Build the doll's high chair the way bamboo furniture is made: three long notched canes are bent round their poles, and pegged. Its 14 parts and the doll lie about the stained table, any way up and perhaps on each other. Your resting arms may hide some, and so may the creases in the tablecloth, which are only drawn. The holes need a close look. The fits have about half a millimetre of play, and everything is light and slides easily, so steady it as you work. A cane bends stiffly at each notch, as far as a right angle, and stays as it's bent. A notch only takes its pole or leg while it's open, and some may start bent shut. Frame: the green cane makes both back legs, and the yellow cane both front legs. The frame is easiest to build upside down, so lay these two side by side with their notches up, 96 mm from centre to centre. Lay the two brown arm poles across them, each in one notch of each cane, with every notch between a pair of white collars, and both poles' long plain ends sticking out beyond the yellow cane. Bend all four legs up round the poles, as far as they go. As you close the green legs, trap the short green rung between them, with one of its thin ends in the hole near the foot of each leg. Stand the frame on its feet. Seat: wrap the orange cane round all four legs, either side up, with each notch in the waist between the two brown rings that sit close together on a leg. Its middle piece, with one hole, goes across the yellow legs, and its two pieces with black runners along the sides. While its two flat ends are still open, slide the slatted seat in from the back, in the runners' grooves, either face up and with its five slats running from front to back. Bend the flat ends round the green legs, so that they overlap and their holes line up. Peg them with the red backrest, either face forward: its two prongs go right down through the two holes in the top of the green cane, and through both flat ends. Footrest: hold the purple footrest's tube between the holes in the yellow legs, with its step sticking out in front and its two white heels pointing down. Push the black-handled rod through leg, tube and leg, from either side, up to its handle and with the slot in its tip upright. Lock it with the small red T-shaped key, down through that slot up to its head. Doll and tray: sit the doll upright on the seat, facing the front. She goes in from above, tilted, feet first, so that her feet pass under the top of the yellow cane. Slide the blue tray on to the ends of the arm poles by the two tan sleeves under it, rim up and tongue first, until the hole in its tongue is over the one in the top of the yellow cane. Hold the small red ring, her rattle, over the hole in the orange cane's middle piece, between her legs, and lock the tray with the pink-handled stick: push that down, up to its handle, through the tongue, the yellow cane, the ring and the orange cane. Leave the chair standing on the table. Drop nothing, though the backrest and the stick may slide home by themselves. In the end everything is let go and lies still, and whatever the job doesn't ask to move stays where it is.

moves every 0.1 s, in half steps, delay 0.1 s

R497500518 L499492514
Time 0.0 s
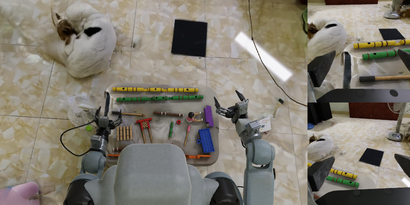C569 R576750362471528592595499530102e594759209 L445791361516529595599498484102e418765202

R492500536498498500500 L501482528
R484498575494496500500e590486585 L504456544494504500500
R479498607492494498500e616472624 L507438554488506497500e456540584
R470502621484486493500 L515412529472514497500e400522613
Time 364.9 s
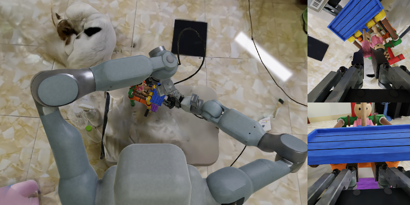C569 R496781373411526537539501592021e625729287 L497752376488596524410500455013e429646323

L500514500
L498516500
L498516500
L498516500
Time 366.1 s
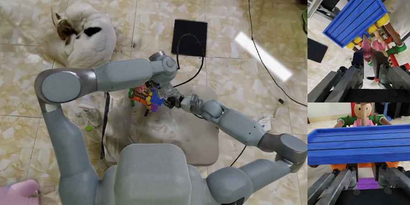C569 R496781373411526537539501592021e625729287 L497759376488596524411500455013e429651326

L500516500e494518510
L500516500e491520512
L500514498
L500514500
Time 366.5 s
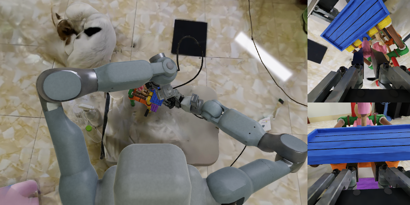C569 R496781373411526537539501592021e625729287 L497762376488596524410500456013e429653328

L500514500
L500514500
L500516500
L500516500
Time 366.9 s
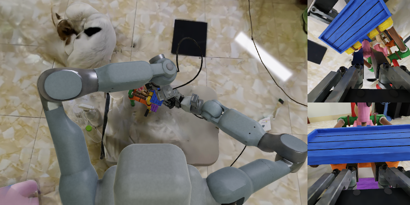C569 R496781373411526537539501592020e625729287 L497764376488596524411500455013e429655329

L500514500e492518510
L500508500e492516508
L500506500
L498504500
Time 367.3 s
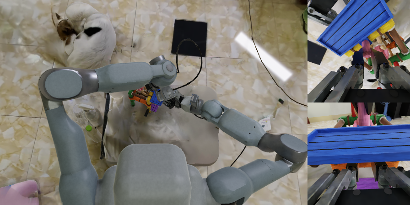C569 R496781373411526537539501592020e625729287 L497765376488596524410500456014e429656330

L498504500
L500504500
L500504498
L500504498
L500504500
L500504500
L500504500
L500504500
L500504498
R498500500500500502514 L500504498498500498514
L500504500498500498507
hold
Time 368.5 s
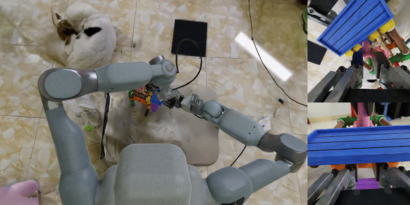C569 R496781373411526537539501592030e625729287 L497766376489597523410500456021e428657330

R502502498500500500494
R500500498500500500492
R500500500500500500494
R502500500
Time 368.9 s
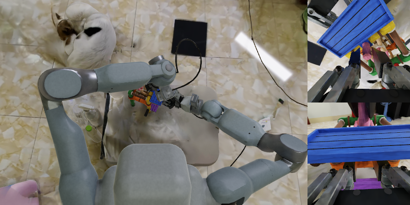C569 R496781373411525537539501592025e625729287 L497766376489597523410500456020e428657330

R502500500
R502500500
hold
R508498496 L500492498
R516496493 L502484496
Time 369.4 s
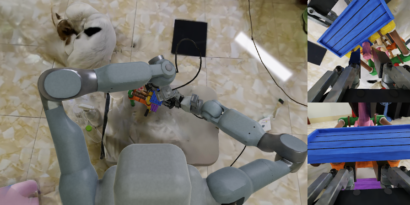C569 R497781373411526537539501592025e626728286 L497766376489597523411500455020e428656330

R533492484 L503462490
R545486478 L505448486
R553484475 L503440488
R555482473 L497442488
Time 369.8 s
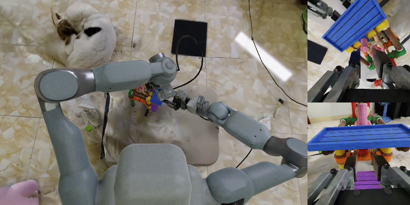C569 R506778369411525537539501592025e629724281 L498757373489597523411500455020e425654327

R547486476 L466466494500500496500
R537488482 L440488497496500492500
R531488484 L422500498494500492500
R523492489 L448502497498502494500
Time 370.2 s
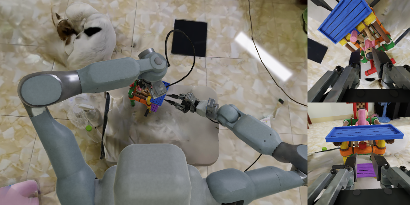C569 R514776365411526537539501592025e632718274 L488753373494598521411504455020e415652322

R523494489 L448502497498502494500e450490467
R527490485 L436500495496502492500e440494461
R533490486 L420498500496498492500
R521494489 L446502499496500496500
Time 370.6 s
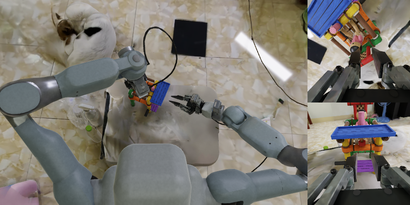C569 R520774363411526537539501592025e634715270 L476753373501598518411509456020e401653316

R512496493 L448502497496500496500
R508496492 L436500499496502492500
R510496493 L424500500497500490500
R506498494 L448500497496500494500
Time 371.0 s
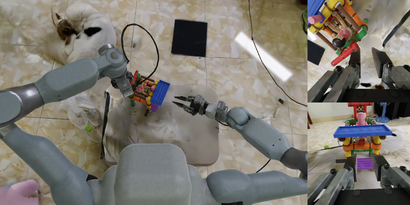C569 R523773361411526537539501592025e635713268 L464753372506599515411513457020e390657309

R502498496 L456500498498500496500
L454500500498500496500
L452500500496498494500
L462500502e479502475
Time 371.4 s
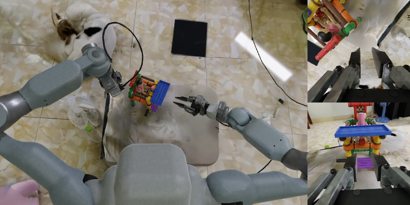C569 R523773361411526537539501592025e635712267 L455753372511599513411515456020e382660303

L470498502500500498500e487496479
L476498501500500498500
L484500501
L488500501
